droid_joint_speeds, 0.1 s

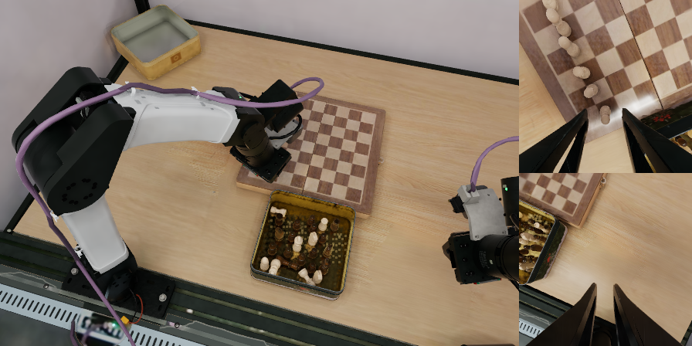R joints 17 47 44 -63 -4 -7, 175 -241 134, 37 17 -91, 42 -91 0, 20. L joints -35 98 61 -34 -2 -10, 300 101 51, 29 -14 -95, -42 -91 0, 41. Camera -119 6 725, 51 14 -85, 27 -96 0

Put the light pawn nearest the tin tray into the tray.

[0.00, 0.00, 0.00, 0.00, 0.00, 0.00, 0.77, 0.00, -0.01, -0.01, -0.01, 0.00, 0.00, 0.51]
